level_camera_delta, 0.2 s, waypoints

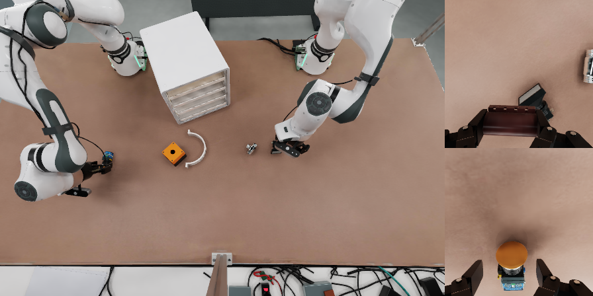R -571 899 245, 6 88 46, -99 0 13, 69. L 270 845 302, 1 100 -2, -83 2 56, 63. Camera 933, -2 94 34, 100 2 0

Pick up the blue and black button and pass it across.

R498510508498501501501 L400490510503498501459
